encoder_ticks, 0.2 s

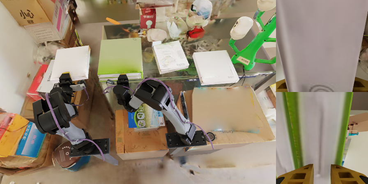R joints 55 130 58 63 57 -82, 392 57 78, 99 -4 -9, 9 0 100, 15. L joints 24 93 17 74 25 90, 372 354 156, 100 0 -2, -2 -2 -100, 31. Camera -168 -7 896, 47 -2 -88, -8 -100 -2
2672,3532,2709,2760,2695,1115,15,2326,3106,2245,2895,2328,3067,31

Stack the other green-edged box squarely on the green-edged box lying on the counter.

2658,3537,2711,2764,2679,1104,14,2326,3106,2245,2895,2328,3067,0
